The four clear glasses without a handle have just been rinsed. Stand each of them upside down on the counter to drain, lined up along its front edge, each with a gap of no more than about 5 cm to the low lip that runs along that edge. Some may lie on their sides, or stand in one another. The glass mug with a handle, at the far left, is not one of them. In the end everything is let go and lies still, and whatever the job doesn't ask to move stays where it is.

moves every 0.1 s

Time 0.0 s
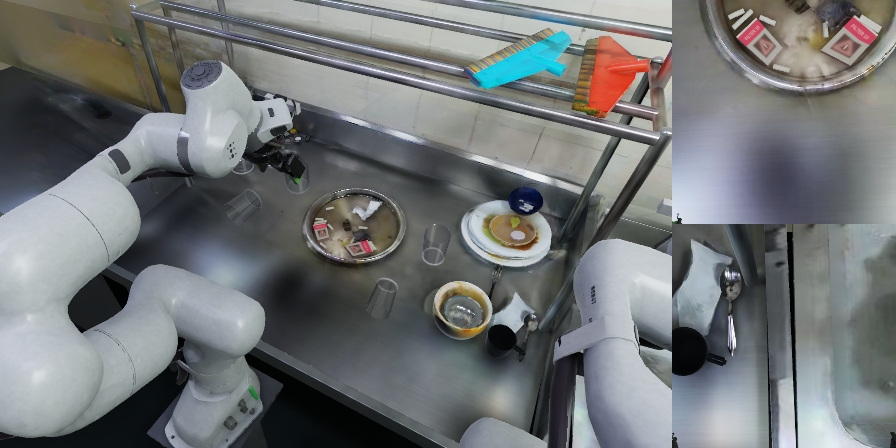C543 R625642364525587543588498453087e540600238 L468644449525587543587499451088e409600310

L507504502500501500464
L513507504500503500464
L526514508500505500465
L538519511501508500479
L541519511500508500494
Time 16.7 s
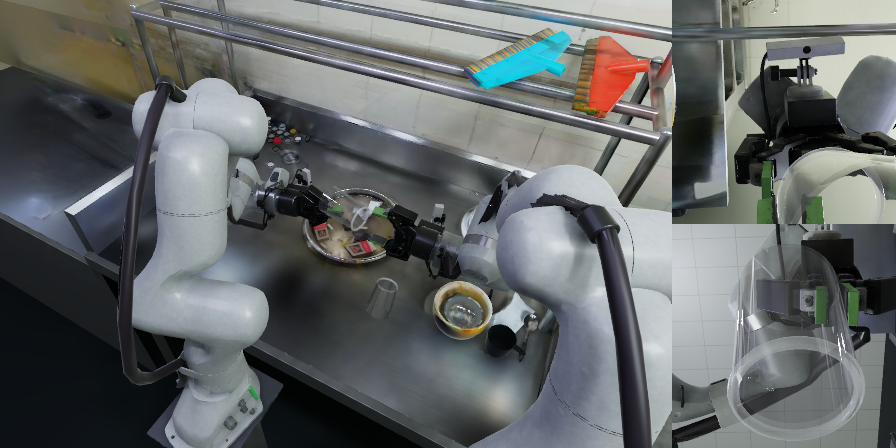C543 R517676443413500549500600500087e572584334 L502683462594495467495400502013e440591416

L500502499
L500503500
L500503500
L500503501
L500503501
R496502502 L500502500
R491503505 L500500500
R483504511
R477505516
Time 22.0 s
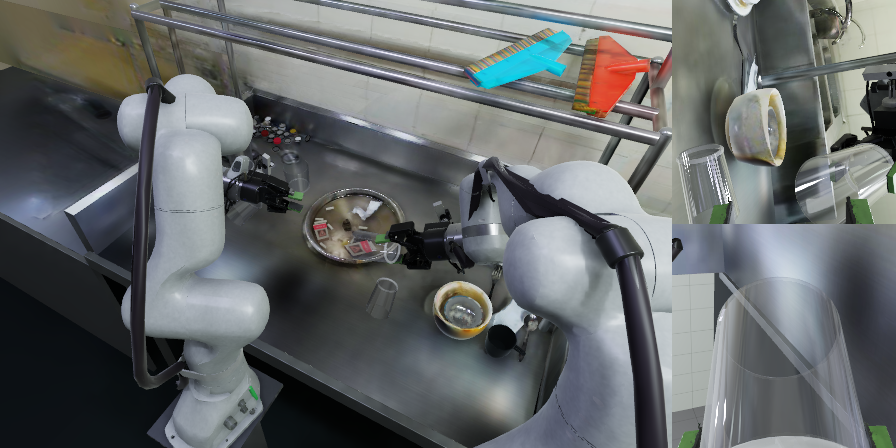C543 R526689432417546531546588491069e571579324 L474692481597516481512404476050e432593418

R528508457495494481490 L465507510519494512500
R524507461496495484490 L470507507516494510500
R525506458496495483490 L468507506516494511500
R526508454495493482490 L466508505518493511500
R523506458496494484490 L471507504516494510500
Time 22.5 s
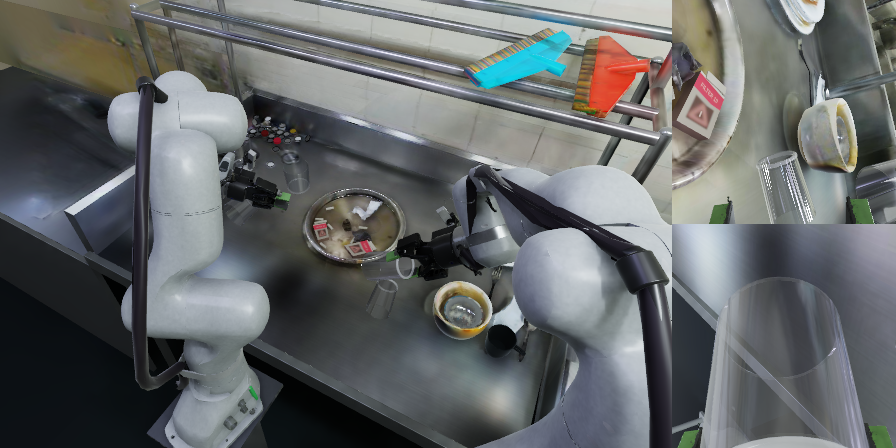C543 R534694422427565521564576490069e570577317 L463696486595530493524412460050e431590415

R523506455496494483490 L468506504516494510500
R525508452496494482490 L466507506517493511500
R522507455496494483490 L470506505516494510500
R520507452496494483490 L469505506517493510500
R520508449496493481490 L468505508518493510500
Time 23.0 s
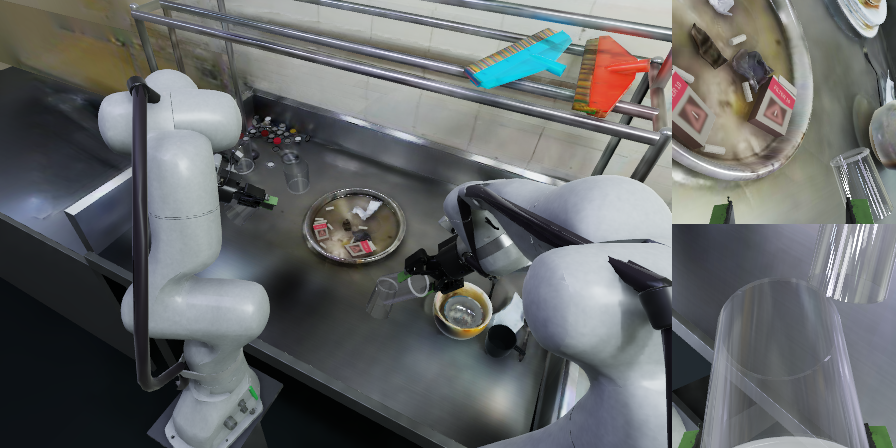C543 R542699410440579511579561492069e570575310 L453700489591541504536424447050e429588412

R518507453497494483490 L471504508516493509500
R518507450497494482490 L469503510517492509500
R520508448496494481490 L467504512518491509500
R519507451497494482490 L470503511517491509500
R520507449497494482490 L468503511517491509500
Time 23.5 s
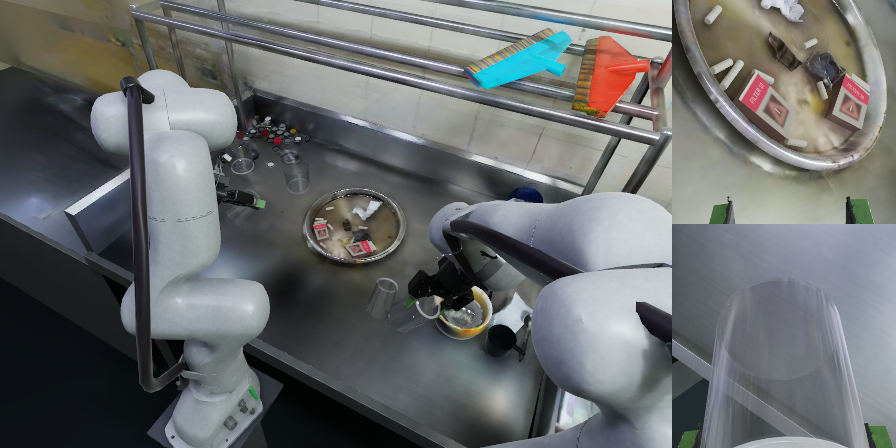C543 R547703397458591502591542495069e569573301 L442705493586548519548439437050e428587409

R522508447497493481490 L466503512518491509500
R522508451497494482490 L469502511517491508500
R524508449497494481490 L465504512517491509500
R526509448497493480490 L462506514518491510500
R525508452497494482490 L465505513517492509500
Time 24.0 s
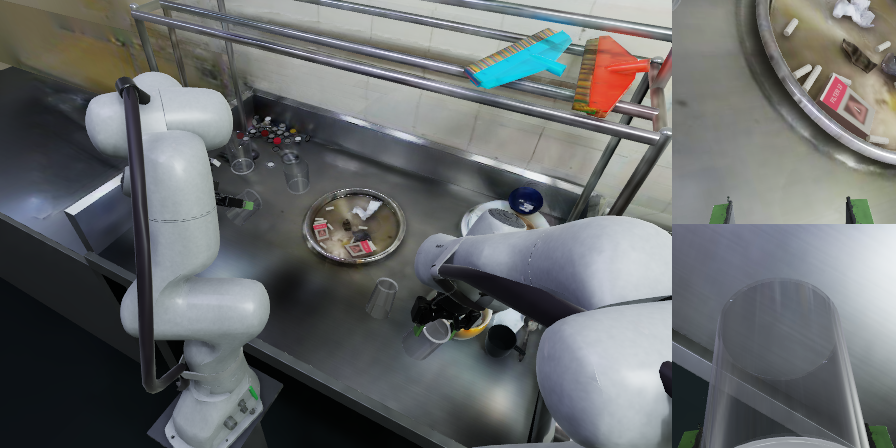C543 R552708382478597493598522501069e566573292 L431708498578551535559458431050e426586409

R526510451498494482490 L461508514517492509500
R527513450497494481490 L458511516517492509500
R527513452498494481490 L457514517515492509500
R524519458498495484490 L455519518515492510500
R522524465500495487490 L453521521514492510500
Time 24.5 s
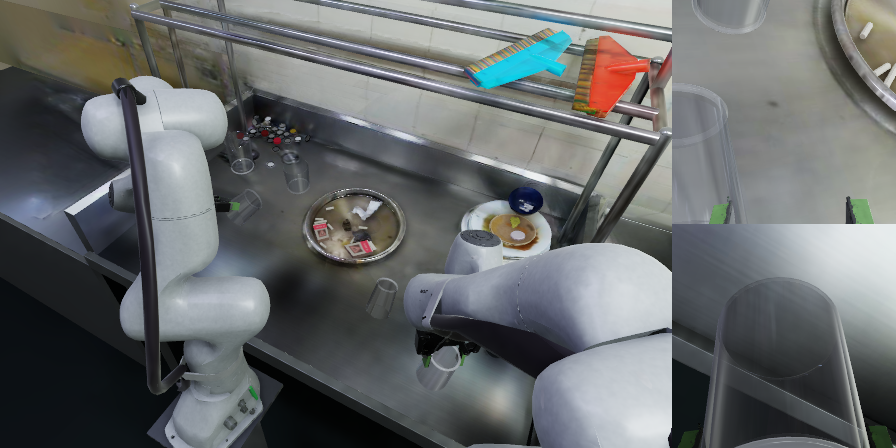C543 R556713370496599488600505506069e563573286 L419711502571550550567475430050e424587410

R521528471500496489490 L453521524514493510500
R519522478500497492490 L462517520511495508500
R516524482499498494490 L464516520509495507500
R513526487499498496490 L468514519509496506500
R512527489499498497490 L470511518509496506500
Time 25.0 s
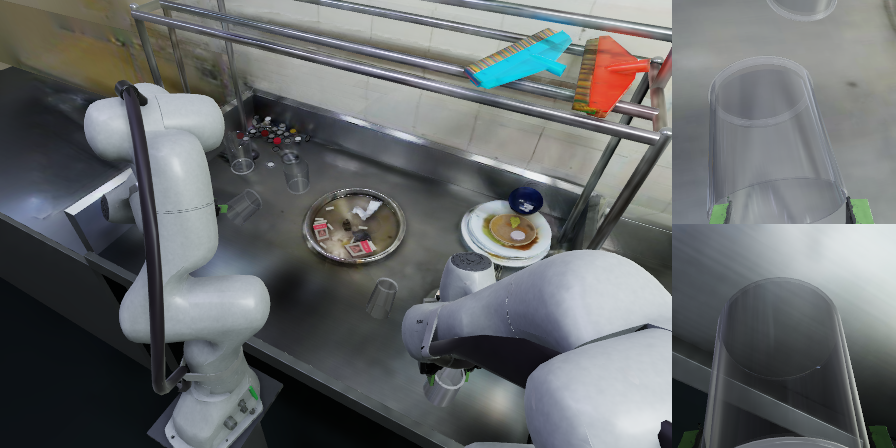C543 R559721363504599489600497509069e562573288 L407717508563548561573491432050e420592416

R510527490499498497490 L473510516508497505500
R509525490498498497490 L477508514507497504500
R508518491498499497490 L482505511505498503500
R508515491 L485504510505498502500
R508513492 L486503510505498502500
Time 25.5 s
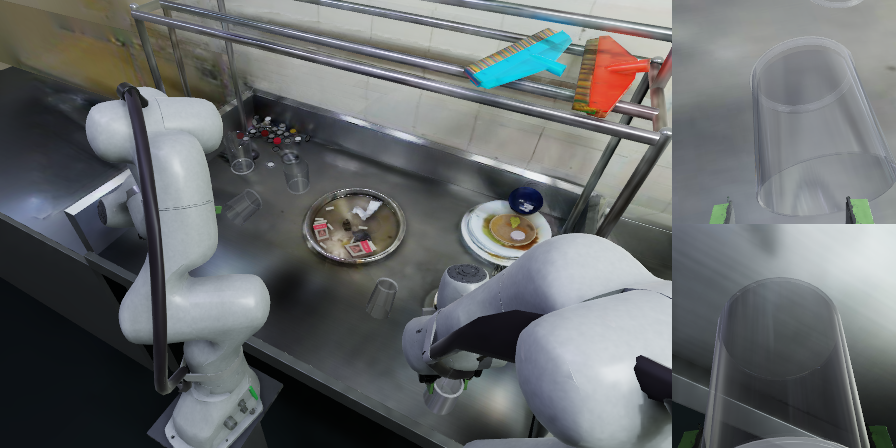C543 R560728362505599488600496509069e563573297 L401720511560548565575497433050e419595418

R508512493 L486503510505498502500
R508513493 L485503509505498502500
R508514492 L485503509505498502500
R507512492 L487503508505498502500
R507510492 L489502507504498501500
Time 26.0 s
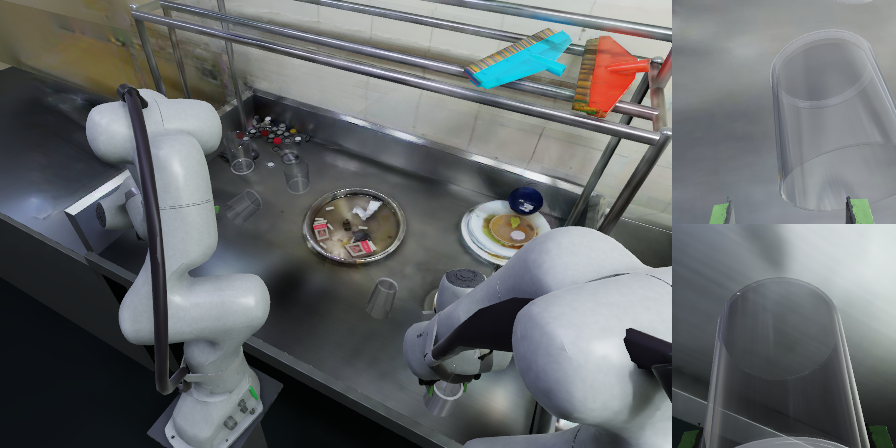C543 R560731362505599488600496508069e564573301 L399721512558547567575500434050e418597419

R507507492 L492501507503498501500
R507504493 L493500506503499501500
R507503493 L493499506503499501500
R507503493 L493500505503499501500
R507503493 L493500505
R507503493 L493500505
R507503493 L493500505
R507503493 L493500505
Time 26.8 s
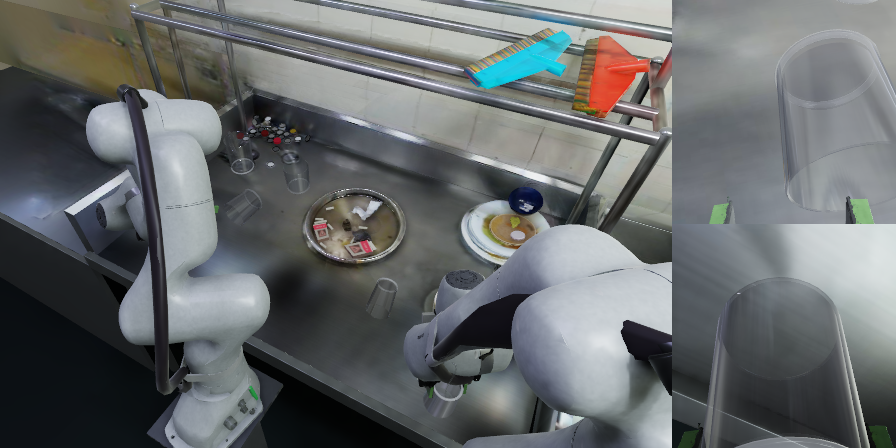C543 R561732362506599487599495509069e564574302 L398721513557546567576502435050e418597420

R506503493 L494500504
R505502494 L495500503
R503501496 L498500502
R501500498
hold
